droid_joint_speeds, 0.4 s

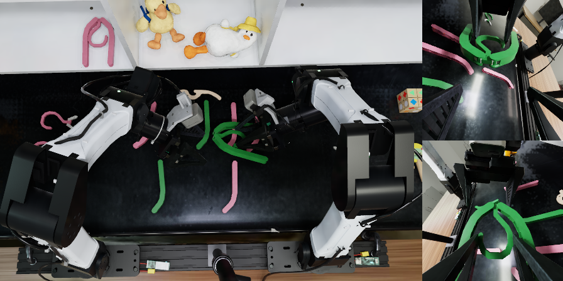R joints 3 111 67 -68 -63 -85, 270 -91 113, -21 88 -42, 89 -1 -46, 46. L joints -19 106 62 -44 62 49, 250 2 103, -28 -84 -46, -83 -3 56, 91. Camera 67 -9 891, 24 -2 -97, -2 -100 1

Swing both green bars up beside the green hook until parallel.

[-0.28, -0.46, -0.29, 0.61, 0.17, 0.81, 0.99, 0.30, 0.10, 0.33, -0.79, -0.44, 0.73, 0.00]
